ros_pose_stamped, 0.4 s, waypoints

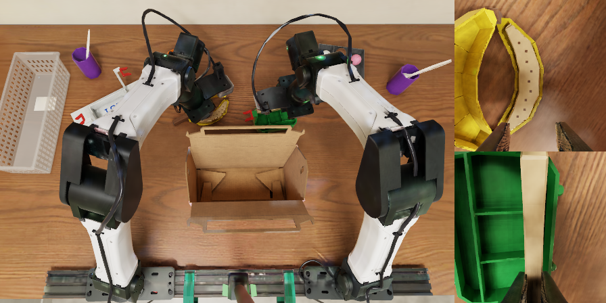R 440 -124 71, 20 14 -97, 94 24 23, 11. L 422 87 77, 15 -26 -95, -85 -52 1, 33. Camera 61 33 788, 33 -1 -94, 0 -100 1
right_pose: {position: {x: 0.4399, y: -0.1243, z: 0.0713}, orientation: {x: 0.605, y: 0.787, z: 0.118, w: 0.037}}
right_gripper: {position: 0.0107}
left_pose: {position: {x: 0.4219, y: 0.0869, z: 0.0775}, orientation: {x: 0.863, y: -0.481, z: 0.129, w: 0.078}}
left_gripper: {position: 0.0328}

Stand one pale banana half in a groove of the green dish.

right_pose: {position: {x: 0.4522, y: -0.1214, z: 0.0616}, orientation: {x: 0.612, y: 0.790, z: 0.045, w: -0.015}}
right_gripper: {position: 0.0000}
left_pose: {position: {x: 0.4219, y: 0.0868, z: 0.0775}, orientation: {x: 0.863, y: -0.482, z: 0.129, w: 0.078}}
left_gripper: {position: 0.0325}
